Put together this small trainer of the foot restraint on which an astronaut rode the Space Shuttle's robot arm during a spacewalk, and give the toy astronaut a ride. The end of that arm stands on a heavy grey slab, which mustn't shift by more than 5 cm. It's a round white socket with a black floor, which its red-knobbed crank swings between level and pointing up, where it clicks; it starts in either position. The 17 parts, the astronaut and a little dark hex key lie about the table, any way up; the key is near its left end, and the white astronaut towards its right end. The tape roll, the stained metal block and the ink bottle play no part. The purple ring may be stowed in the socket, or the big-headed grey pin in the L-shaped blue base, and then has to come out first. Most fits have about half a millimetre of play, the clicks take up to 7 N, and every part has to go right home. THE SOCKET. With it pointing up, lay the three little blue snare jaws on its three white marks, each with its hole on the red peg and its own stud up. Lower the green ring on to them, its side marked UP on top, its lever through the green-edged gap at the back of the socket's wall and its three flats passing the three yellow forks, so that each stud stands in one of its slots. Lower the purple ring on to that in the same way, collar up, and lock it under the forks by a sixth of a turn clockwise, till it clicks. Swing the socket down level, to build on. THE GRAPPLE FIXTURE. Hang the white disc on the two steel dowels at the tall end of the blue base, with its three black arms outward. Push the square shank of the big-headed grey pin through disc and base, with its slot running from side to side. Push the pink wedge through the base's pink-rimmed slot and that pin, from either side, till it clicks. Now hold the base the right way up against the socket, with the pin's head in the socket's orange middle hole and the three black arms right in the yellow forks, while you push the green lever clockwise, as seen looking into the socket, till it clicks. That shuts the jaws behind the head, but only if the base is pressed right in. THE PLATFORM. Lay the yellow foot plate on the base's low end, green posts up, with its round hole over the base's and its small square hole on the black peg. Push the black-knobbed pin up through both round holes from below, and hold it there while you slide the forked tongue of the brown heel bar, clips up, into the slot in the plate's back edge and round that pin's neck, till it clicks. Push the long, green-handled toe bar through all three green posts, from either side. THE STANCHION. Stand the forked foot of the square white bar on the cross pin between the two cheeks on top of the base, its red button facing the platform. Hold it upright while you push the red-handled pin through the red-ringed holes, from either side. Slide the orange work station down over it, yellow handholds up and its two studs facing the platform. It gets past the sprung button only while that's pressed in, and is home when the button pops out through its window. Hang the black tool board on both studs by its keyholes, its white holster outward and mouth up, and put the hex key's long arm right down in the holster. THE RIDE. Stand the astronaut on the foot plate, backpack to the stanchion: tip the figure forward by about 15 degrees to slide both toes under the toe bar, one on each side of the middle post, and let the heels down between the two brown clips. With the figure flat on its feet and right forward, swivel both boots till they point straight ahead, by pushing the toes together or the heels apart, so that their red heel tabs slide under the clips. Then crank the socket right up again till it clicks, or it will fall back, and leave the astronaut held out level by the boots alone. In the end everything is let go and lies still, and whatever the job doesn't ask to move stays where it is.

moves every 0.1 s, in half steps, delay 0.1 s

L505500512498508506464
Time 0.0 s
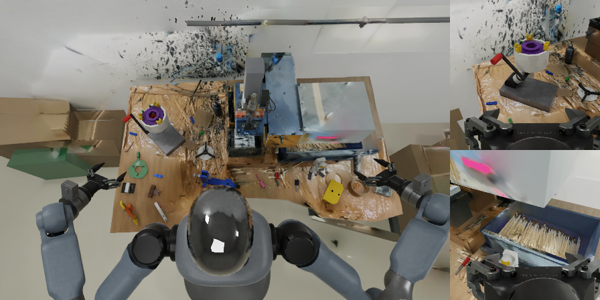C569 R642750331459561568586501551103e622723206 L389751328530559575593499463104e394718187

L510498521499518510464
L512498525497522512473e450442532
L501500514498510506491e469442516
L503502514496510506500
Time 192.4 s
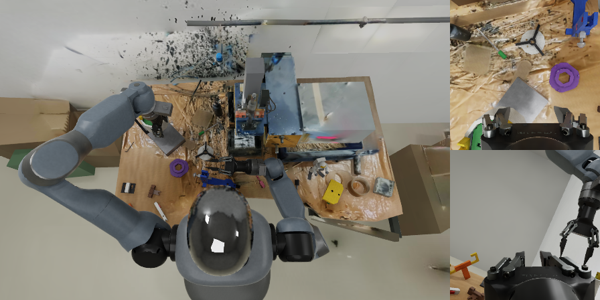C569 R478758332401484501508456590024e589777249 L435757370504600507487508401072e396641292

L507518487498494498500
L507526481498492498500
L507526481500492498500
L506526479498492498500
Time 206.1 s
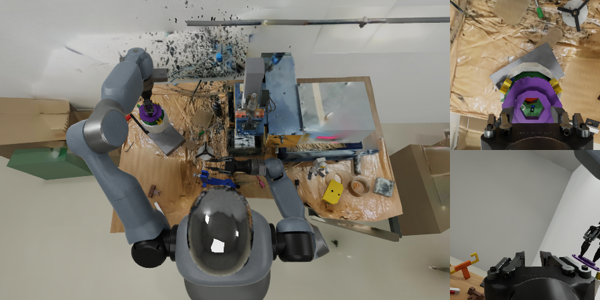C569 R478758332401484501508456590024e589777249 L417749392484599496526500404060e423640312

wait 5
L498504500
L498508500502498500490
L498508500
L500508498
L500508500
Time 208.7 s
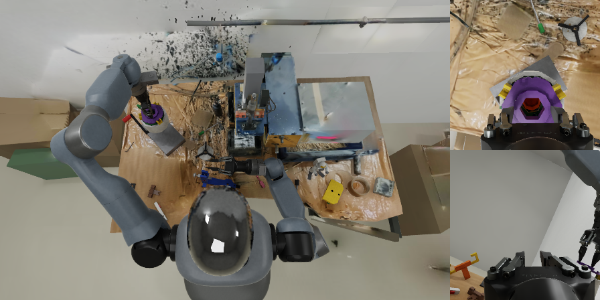C569 R478758332401484501508456590024e589777249 L417754392500600501527501404060e412642308

hold
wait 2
L500504500
L500506500
L500510500
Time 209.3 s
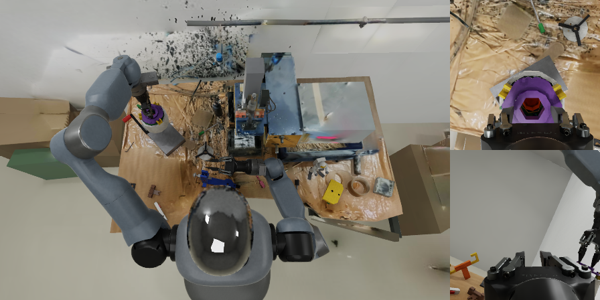C569 R478758332401484501508456590024e589777249 L417754392500600502527502404060e412642308

L500510500
L500510500
L500506500
L500508500
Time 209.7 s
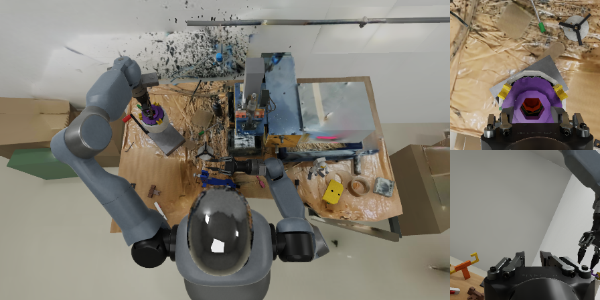C569 R478758332401484501508456590024e589777249 L417756392500600502527502404060e412643309

L500510500
L500508500
L500506500
L500508500
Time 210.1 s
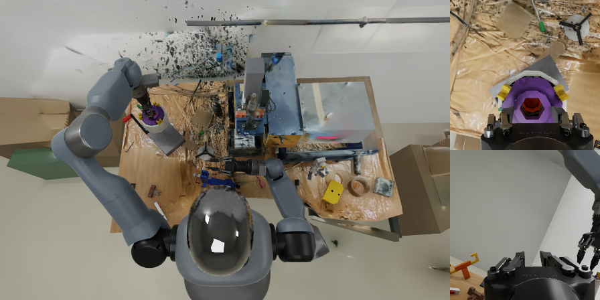C569 R478758332401484501508456590024e589777249 L417757392500600502527502404060e412644309

L500508500
L500506500
L502504500
L502506500
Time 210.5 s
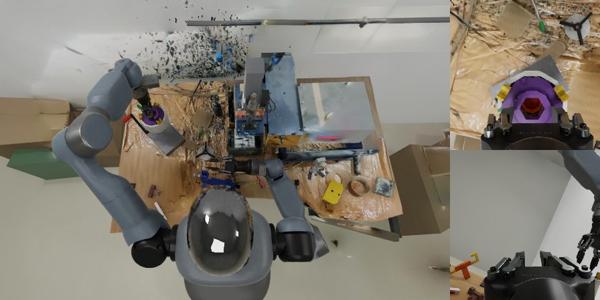C569 R478758332401484501508456590024e589777249 L417758392500600502527502404060e412644309

L500506500
L500508500
L500508500
L500500500
hold
hold
hold
hold
L500500500
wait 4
L500500500500500500514
hold
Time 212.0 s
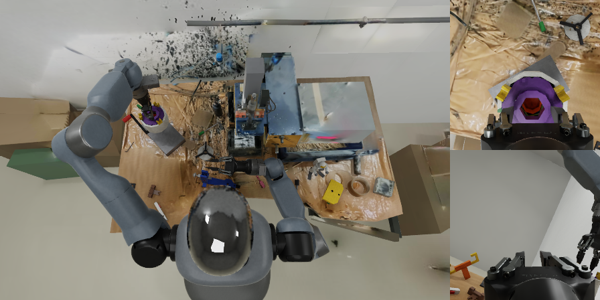C569 R478758332401484501508456590024e589777249 L417759392500600502527502404061e412644310

hold
L500498500500500500495
L500498500500500500492
L500498500500500500493
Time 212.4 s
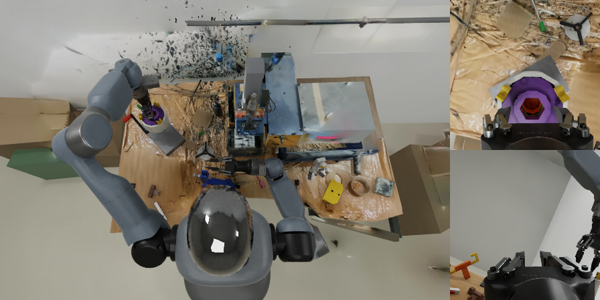C569 R478758332401484501508456590024e589777249 L417759392500600502527502404069e412644310

hold
hold
hold
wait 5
L500500500500500500478
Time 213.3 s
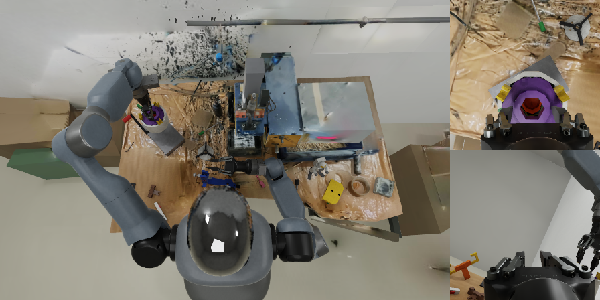C569 R478758332401484501508456590024e589777249 L417758392500600502527502404064e412644310

L500500500500500500478
L500500500500500500484
L500500500500500500484
L500500500500500500483
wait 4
L500500500500514500490
L500504500500530500490
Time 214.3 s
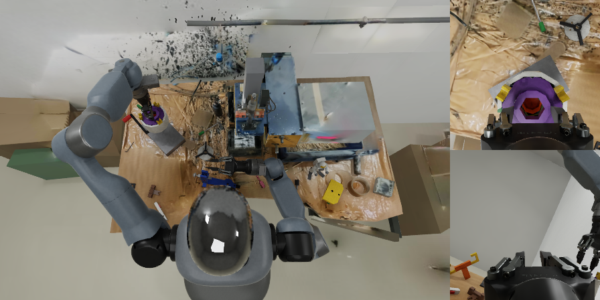C569 R478758332401484501508456590024e589777249 L417758392500600502523502403060e412644310

L500508500500534500490
L500510500500532500490
L500510500500534500490
L500510500500534500490
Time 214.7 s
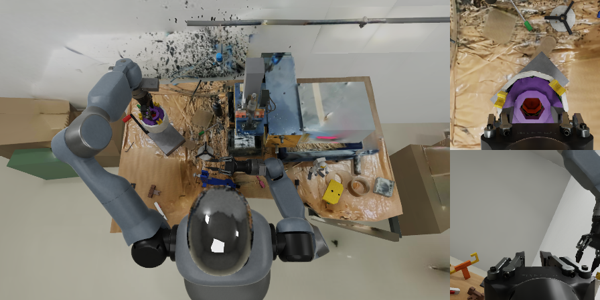C569 R478758332401484501508456590024e589777249 L417758392500600502498502400060e411644309

L500510500500534500490
L500508500500534500490
L500508500498534498490e484514503
L502508500498534498490e484516503
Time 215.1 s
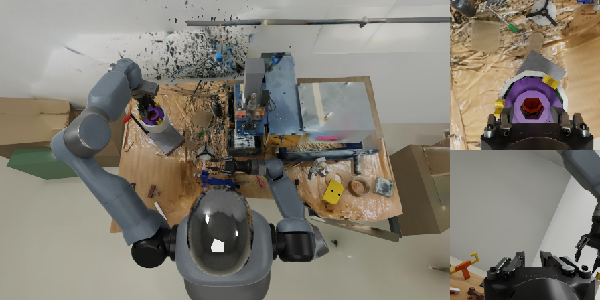C569 R478758332401484501508456590024e589777249 L417758392500600501476501403060e410645309

L502508500500532498490
L502510500500532500490
L502510500500534500490
L502510500500534500490
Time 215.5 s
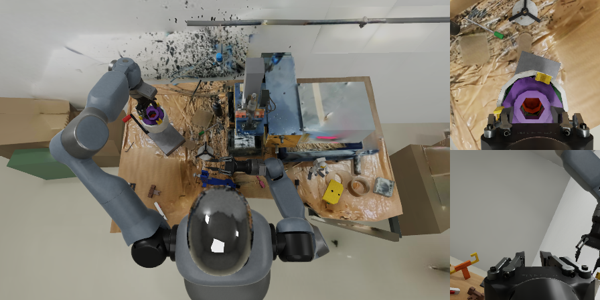C569 R478758332401484501508456590024e589777249 L417758392500600501450501414060e408646309

L502508500500534498490
L504508500500534498490
L504508500500526498490e476520500
L504508500500520498490e472524500
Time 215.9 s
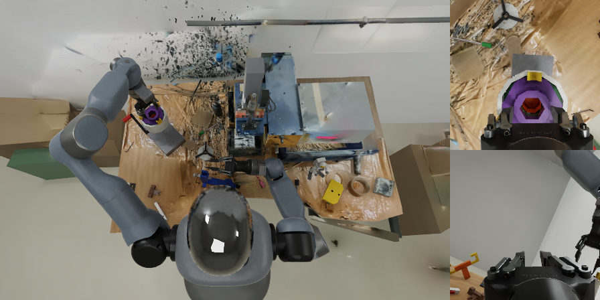C569 R478758332401484501508456590024e589777249 L416758393500600501432501426060e407647309

L504508500498516498490
L504508500498514498490
L500500500500500500490
L500500500500500500490
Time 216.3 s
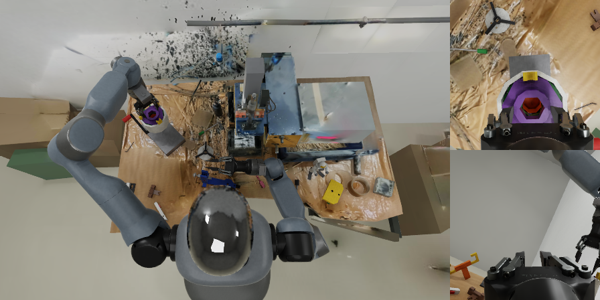C569 R478758332401484501508456590024e589777249 L416758393501600500426501433060e404650309

hold
hold
hold
hold
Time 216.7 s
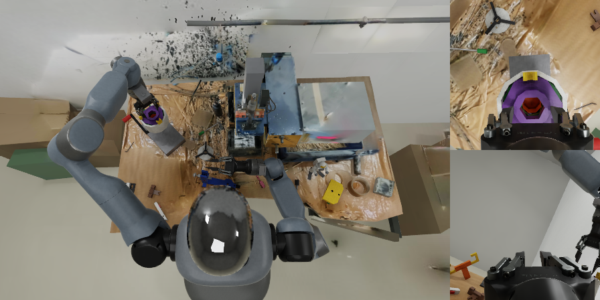C569 R478758332401484501508456590024e589777249 L416758392501600500426501433060e404650309

L500502500500500500514
L500502500500500500507
L500502500500500500505
hold
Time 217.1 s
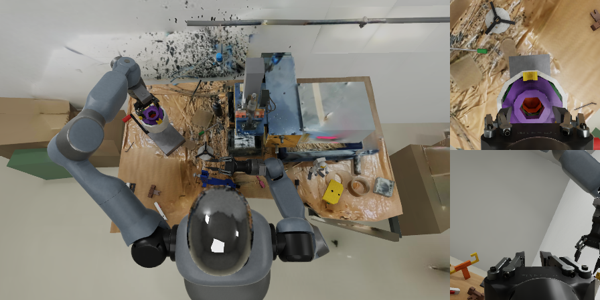C569 R478758332401484501508456590024e589777249 L416758393501600500425501433067e404649308

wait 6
L496458498504498496500
L492414497508496493500
L492428501508496495500
L500476500e481502483
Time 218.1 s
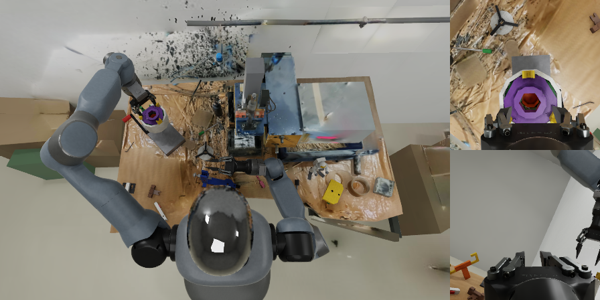C569 R478758332401484501508456590024e589777249 L415747393504600504427506432067e402647305

L502502496e484512497
hold
hold
hold
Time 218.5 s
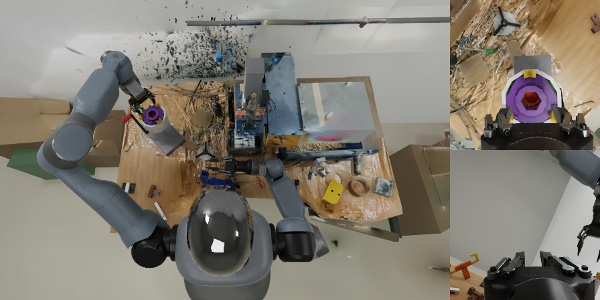C569 R478758332401484501508456590024e589777249 L415748392504600504427505432067e400647303

hold
L490494497510496493472
L481488493519492485472
L479488490519492485480
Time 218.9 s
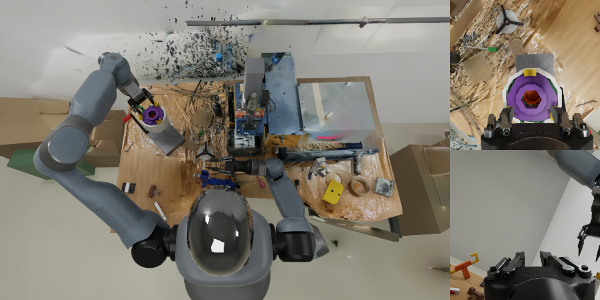C569 R478758332401484501508456590024e589777249 L414747392507599509429511431053e397648300

L485492489519492485494e429528433
L483492489523490482500e422540422
L489494491517494487500
L493494490519496486500
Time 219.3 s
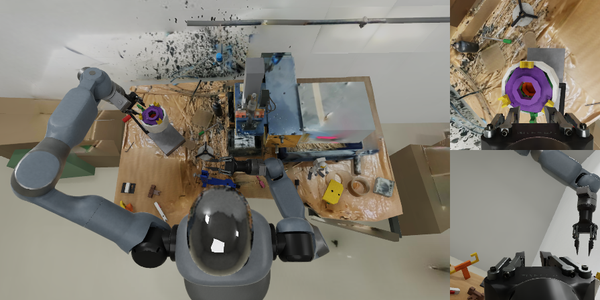C569 R478758332401484501508456590024e589777249 L409746391517596524436529429040e382653286

L485494491525492484500
L481500487517492487500
L491500489517496487500e453562439
L483496493525496484500e446586426
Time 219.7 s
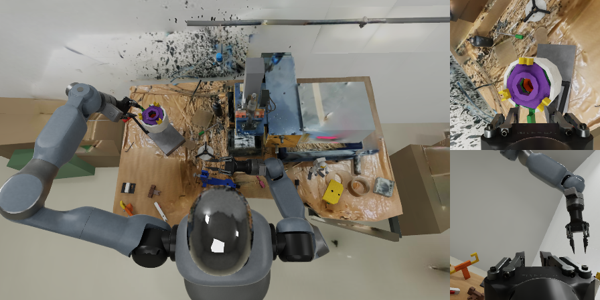C569 R478758332401484501508456590024e589777249 L405745389524589538443545431040e373662273

L487502491519496485500
L489498493519496486500
L483498493525496486500
L485506491521496486500
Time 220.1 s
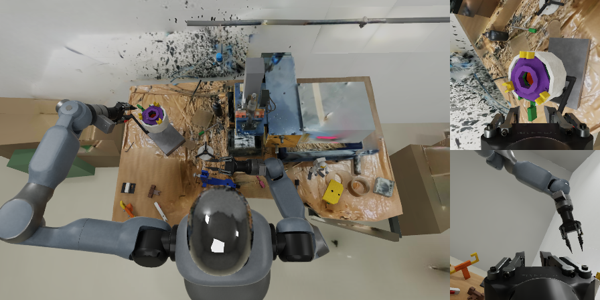C569 R478758332401484501508456590024e589777249 L401745388531580552450560437040e365679260

L491502493521498486500
L486500495523498486500
L483506493521498484500
L484500495521498486500
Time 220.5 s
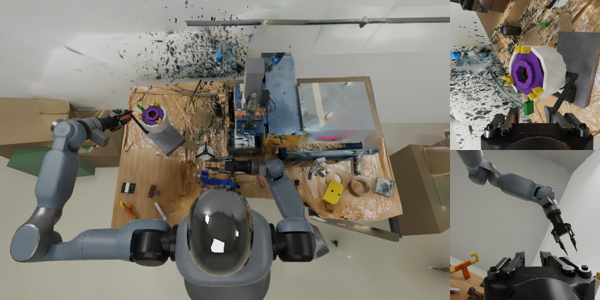C569 R478758332401484501508456590024e589777249 L397748386537568564458573446040e362705249

L481502493523498486500
L481508491523498484500
L479514492521498484500e527566464
L475514494519498486500e523548466
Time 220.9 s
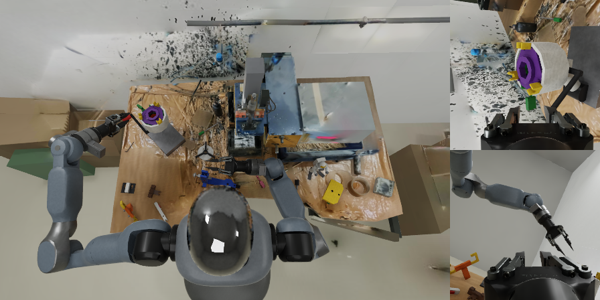C569 R478758332401484501508456590024e589777249 L394749385543552574467585459040e368728241

L475518492517498487500
L483514493511498489500
L481514493511498491500
L480512496517500489500e510512479
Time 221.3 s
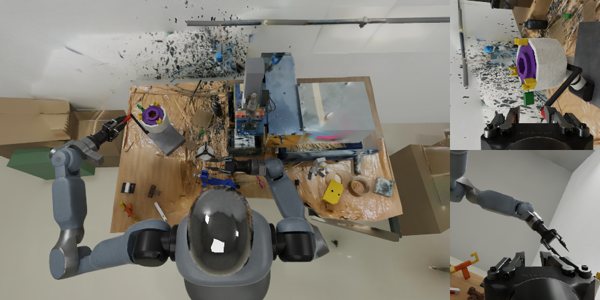C569 R478758332401484501508456590024e589777249 L390752383546540579474591469040e372736236

L475520494517498485500e504498476
L479524492509498491500
L483522491509498491500
L486516495511500491500e483458487
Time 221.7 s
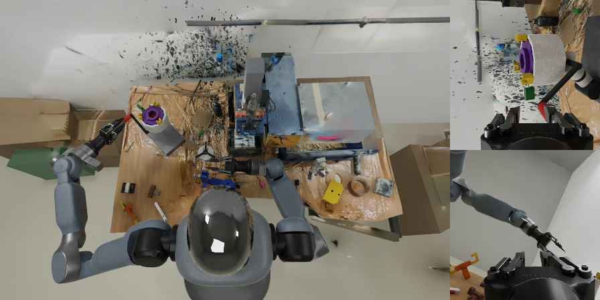C569 R478758332401484501508456590024e589777249 L387754383549527583482596479040e373737233

L485526493507500491500e481458491
L485524493506500494500
L485522493506498494500
L488514495508498493500
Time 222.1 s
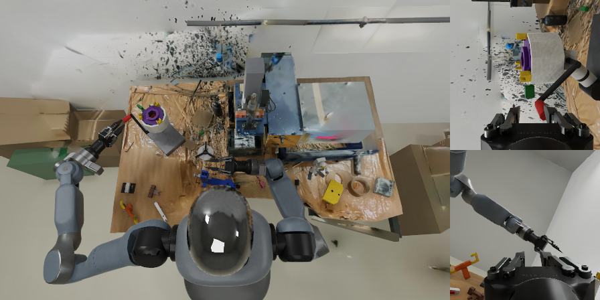C569 R478758332401484501508456590024e589777249 L385757382550518585488598486040e371731232

L492508497506500496500e486466503
L492510499504500498500e481458508
L492512499502500498500
L494520494502500496500
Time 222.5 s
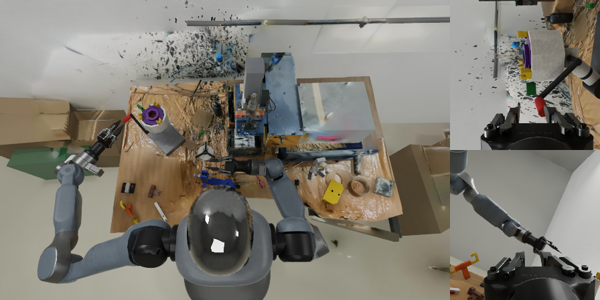C569 R478758332401484501508456590024e589777249 L383759381551512585492599491040e369726233

L494510496504500496500e489474509
L492506499506498496500e485462513
L494512496504500498500
L494518494502500496500
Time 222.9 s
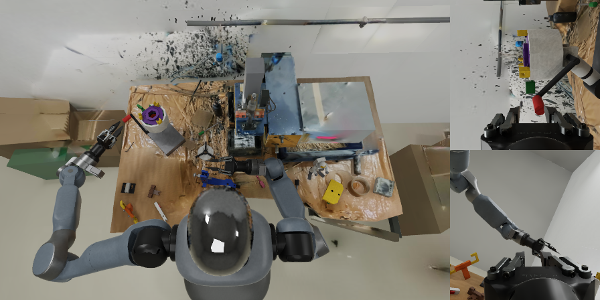C569 R478758332401484501508456590024e589777249 L382759381551508586495600494040e367723234

L492508499504500496500e489474517
L492506501506500496500e486462523
L494512498
L492514497502498498500
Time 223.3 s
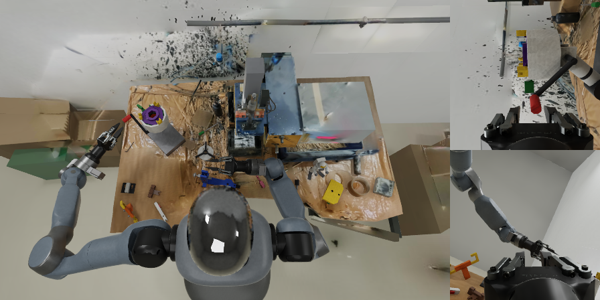C569 R478758332401484501508456590024e589777249 L381762380551504586498600496040e365719238

L494504498506500496500
L494506498e492476521
L494502500e489466519
hold
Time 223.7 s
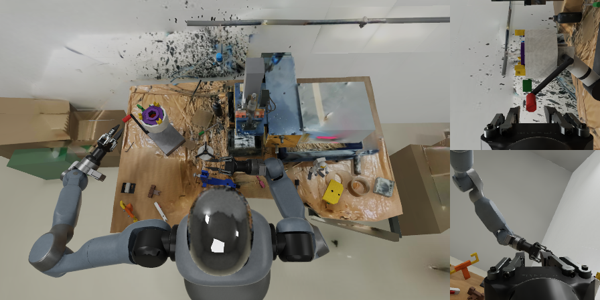C569 R478758332401484501508456590024e589777249 L380762380551500586500600499040e365719239

L500504498
hold
hold
hold
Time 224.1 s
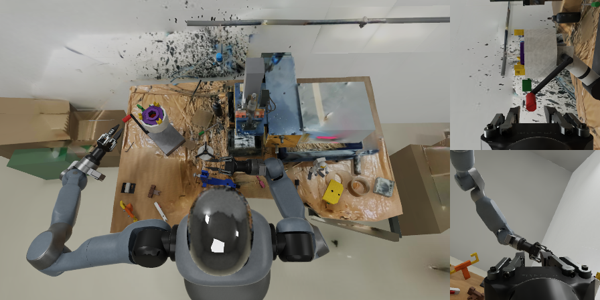C569 R478758332401484501508456590024e589777249 L380763380551501586500600499040e364717241

hold
L505500510
L509500515
L509498517e497494516
L507498517e495490518
L507498515
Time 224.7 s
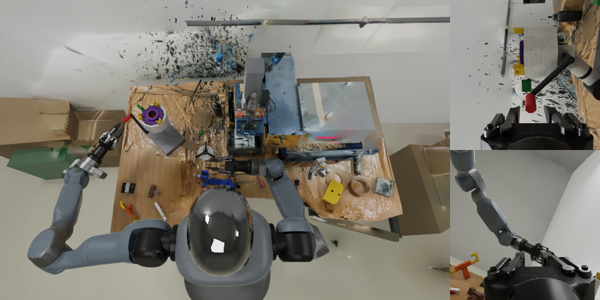C569 R478758332401484501508456590024e589777249 L381763382551501586500600499040e364718242

L505498514
L505500512
L505500512e497496512
L505500510e497490514
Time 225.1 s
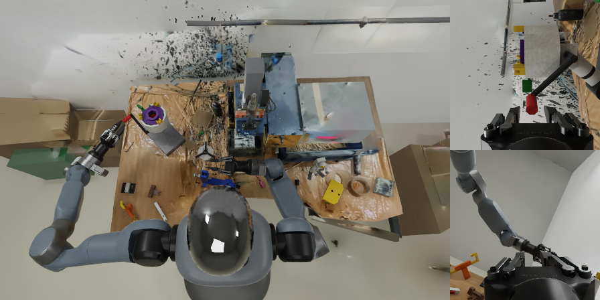C569 R478758332401484501508456590024e589777249 L383763385551501586500600499040e364718244

L505498510
L505498510
L503500510
L503500508
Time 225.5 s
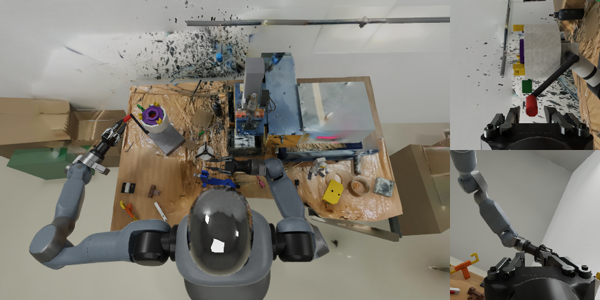C569 R478758332401484501508456590024e589777249 L384763387551501586500600499040e364718245

L505502508e497492512
L507502508e497490514
L505498510
L505498510
